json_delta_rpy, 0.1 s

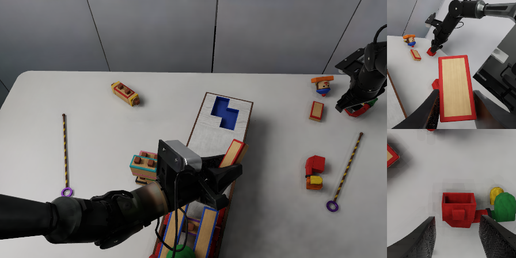R 497 -453 57, 21 -26 -94, 46 -82 33, 43. L 213 -55 204, 50 -85 -14, -67 -49 56, 31. Camera -35 5 665, 58 1 -81, 1 -100 0

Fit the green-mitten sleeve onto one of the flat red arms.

{"right": {"position": {"x": 0.0, "y": -0.2, "z": -2.9}}, "left": {"grip": 0.19}}
